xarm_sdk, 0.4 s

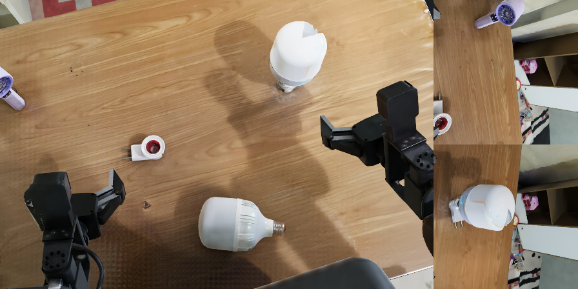R 358 -231 190, 80 11 -59, 14 -99 1, 107. L 363 228 187, 81 -12 -58, -16 -99 -2, 107. Camera 144 57 1044, 23 -6 -97, -26 -96 0
right.set_servo_cartesian([358.4, -230.7, 190.1, 178.7, -54.2, 9.4])
right.set_gripper_position(850)
left.set_servo_cartesian([363.3, 228.4, 186.8, -178.0, -54.6, -10.6])
left.set_gripper_position(850)

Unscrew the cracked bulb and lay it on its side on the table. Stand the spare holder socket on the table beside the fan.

right.set_servo_cartesian([367.3, -220.9, 184.9, 177.7, -57.3, 5.8])
left.set_servo_cartesian([364.2, 210.2, 166.2, -178.6, -56.2, -12.7])
left.set_gripper_position(602)
